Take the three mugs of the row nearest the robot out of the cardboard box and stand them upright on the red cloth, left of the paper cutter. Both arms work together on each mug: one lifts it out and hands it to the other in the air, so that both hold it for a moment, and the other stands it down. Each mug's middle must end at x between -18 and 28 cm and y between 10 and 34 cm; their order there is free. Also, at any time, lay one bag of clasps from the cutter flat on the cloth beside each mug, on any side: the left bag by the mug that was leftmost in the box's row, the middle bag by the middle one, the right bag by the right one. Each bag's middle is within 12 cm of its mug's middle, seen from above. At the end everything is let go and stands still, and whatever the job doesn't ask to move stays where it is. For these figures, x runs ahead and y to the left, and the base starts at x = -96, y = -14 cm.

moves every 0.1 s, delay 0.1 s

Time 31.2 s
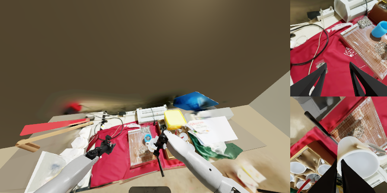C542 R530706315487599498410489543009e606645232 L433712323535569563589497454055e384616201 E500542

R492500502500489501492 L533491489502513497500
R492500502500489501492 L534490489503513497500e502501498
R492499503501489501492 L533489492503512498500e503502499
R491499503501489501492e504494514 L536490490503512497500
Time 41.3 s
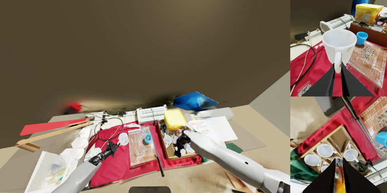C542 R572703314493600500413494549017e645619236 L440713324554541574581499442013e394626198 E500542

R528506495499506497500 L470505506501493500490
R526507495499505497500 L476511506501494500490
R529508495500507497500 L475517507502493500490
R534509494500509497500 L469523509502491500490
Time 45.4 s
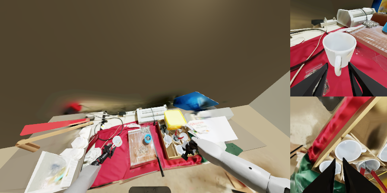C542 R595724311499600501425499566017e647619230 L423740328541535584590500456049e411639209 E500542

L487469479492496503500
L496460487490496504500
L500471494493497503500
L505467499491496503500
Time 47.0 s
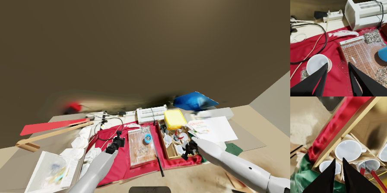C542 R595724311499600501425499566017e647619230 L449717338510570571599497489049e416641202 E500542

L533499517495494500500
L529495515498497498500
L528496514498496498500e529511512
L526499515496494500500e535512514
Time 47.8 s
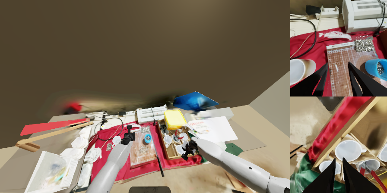C542 R595724311499600501425499566017e647619230 L470716348501577564600497503049e439650213 E500542

L532500516495493500500
L529495515498496498500
L530495515498497498500
L527499515496495500500
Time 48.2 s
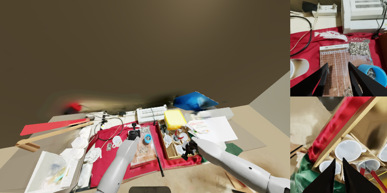C542 R595724311499600501425499566017e647619230 L480717354494580559599499511049e453651221 E500542

L532501516494493500500
L531495514497497498500
L528501516495497497500
L519512516491496499500
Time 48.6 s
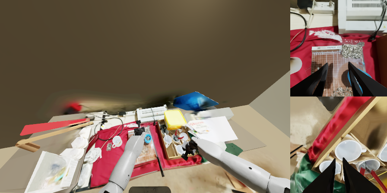C542 R595724311499600501425499566017e647619230 L490717359493583555599498516049e463651228 E500542

L518516516490496499500
L521504515495498498500e516492527
L512504512495499498500
L502511507494500499500
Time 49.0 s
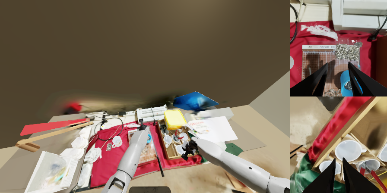C542 R595724311499600501425499566017e647619230 L497722363492589545598499520049e470649238 E500542

L496514506494499500500
L500509505495499499500
L504505505496500498500
L504504505497500498500e496494514
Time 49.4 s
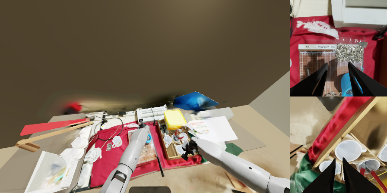C542 R595724311499600501425499566017e647619230 L495728364491592538598500521049e471647243 E500542

L502505505497500499500e494494514
L497505505497500500500
L496505505497500500500
L498502504
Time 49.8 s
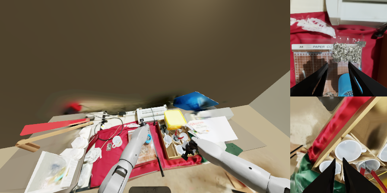C542 R595724311499600501425499566017e647619230 L496730365493594534598500521049e470646247 E500542

L500499502
hold
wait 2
R501506498 L503507502
R503513496 L504514503
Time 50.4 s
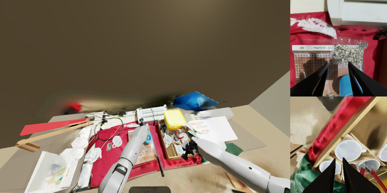C542 R596725311499600501425499566017e647619230 L496731366494594533598499521049e471645250 E500542

R504518494499500499500 L502517505
R500518494 L503514507
R498514497 L503511508
R499507499 L501505506
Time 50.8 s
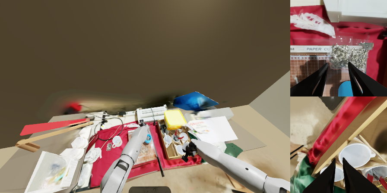C542 R597732309500600500425500566017e645621229 L496739367494594532598499521049e472643254 E500542

R500506500 L500503505e495494510
R500507500 L500505504e495495510
R499508499 L497505505
R499507500 L493505506
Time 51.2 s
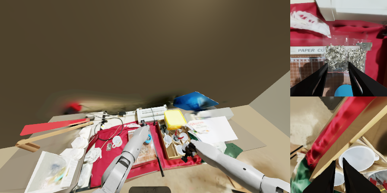C542 R597734309500600501425500566017e644622230 L498741368495594532598499520049e472642257 E500542

R499506500 L495506504
R499506500 L497507503
R500505499 L500503503
R500502499 L501499503
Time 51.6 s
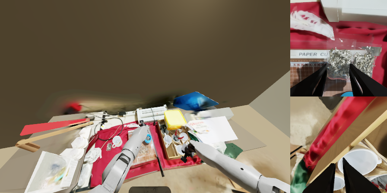C542 R597737310500600501425499566017e643623230 L496744369494594532598499522049e472640260 E500542

L501497502
hold
hold
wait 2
R499500499500500500483 L500499500500500500460
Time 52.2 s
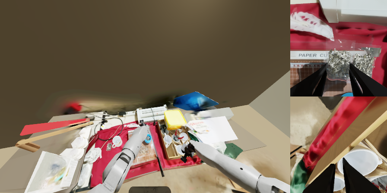C542 R597737310500600501425499566017e642623230 L496744370494594533598499521049e472640261 E500542

R500500499500500500483 L500499500500500500460
R500499499500501500492 L500498501500500500460
R500499499500500500492 L500498501500500500460
R500499499500500500492 L500499500500500500460
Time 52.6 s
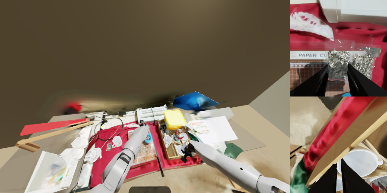C542 R597737310500600501425499566008e642623230 L496744370494594533598499521040e472640260 E500542

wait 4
R500491500 L501488499502500501490
R500482500 L501478498504500501490
R500473501 L501466496507500500490
R501467503 L495465488507500501490
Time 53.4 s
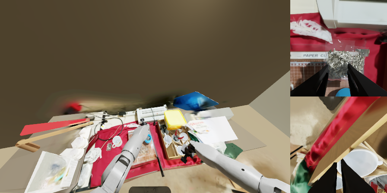C542 R596733308500600500425500566008e645621229 L499734371493592539598499521040e469643254 E500542

R502461503 L480467478506500502490
R501458503 L471468472506501502490
R501461503 L464482470505501501490
R501465504 L462496470
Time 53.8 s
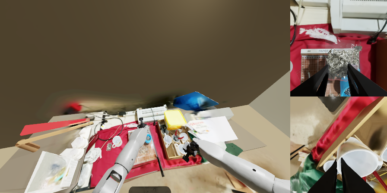C542 R597719308500600500425500566008e650616228 L491720364492587548598498519040e460648239 E500542

R501467505 L463503471501500501490
R495469506501498500492 L466502473
R490471507502497501492 L468501474501501500490
R486471509502496502492 L466501474
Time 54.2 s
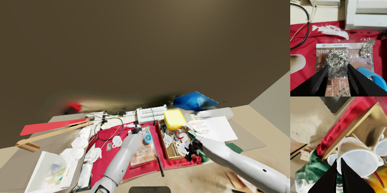C542 R596711306502600498424503565008e654612228 L478721354491587549598499518040e449650227 E500542

R479478512502494502492 L464502473501501501490
R474485515503492502492 L465503473
R471490515503491503492 L466502473501501501490
R466492512502490504492 L467501474
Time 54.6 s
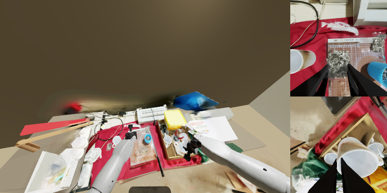C542 R589707307500600499418501557008e652613230 L466722345491586551599500517040e438649217 E500542

R467492513503490503492 L466501474501501500490
R469492515503491503492 L466501474
R469492515503491503492 L465501474501501500490
R469493514503491503492 L466501474
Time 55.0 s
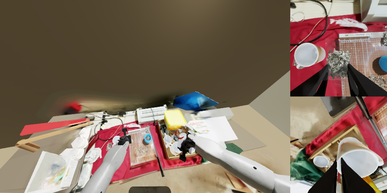C542 R577707308497600499411498545008e648617233 L454722337492585552599499516040e428646208 E500542

R469493513502491503492 L466501473501501501490
R469493513502491503492 L467501473
R469492515503491503492 L467501473501501501490
R469492515503491503492 L467500474
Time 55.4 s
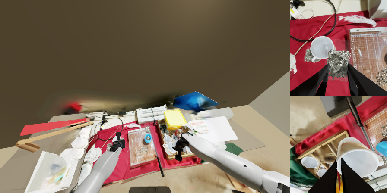C542 R567707310495600499406496533008e643621237 L442722328492584554599500515040e418641199 E500542

R469492514502491504492 L467500474501502500490
R468493514502491504492 L467500474
R468493514502491503492 L466500474501501501490
R468492513502491503492 L467503474
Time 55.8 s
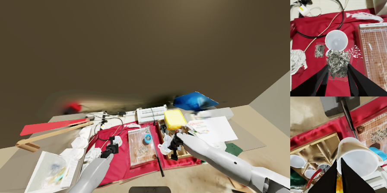C542 R556708312493600498402493521008e637624241 L429722319493583556599500513040e409635191 E500542

R467492513502491504492 L469505473499501500490
R468492514503491504492 L468507473
R468492514503492504492 L469514476497501500490
R468492513502491503492 L472521479495501500490
